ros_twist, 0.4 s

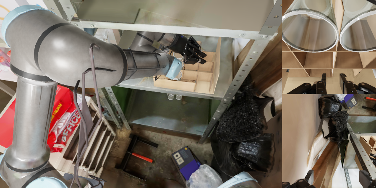R 376 -370 425, 50 0 -87, 0 100 0, 87. L 628 -89 95, -2 -82 -57, 100 -2 0, 30. Camera 72 -1 751, 46 19 -87, 20 -97 -11

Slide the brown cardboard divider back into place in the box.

right_twist: {linear: {x: 0.000, y: 0.000, z: 0.000}, angular: {x: 0.00, y: 0.00, z: 0.00}}
right_gripper: {position: 0.088}
left_twist: {linear: {x: 0.000, y: -0.016, z: -0.020}, angular: {x: 0.08, y: -0.01, z: -0.02}}
left_gripper: {position: 0.030}
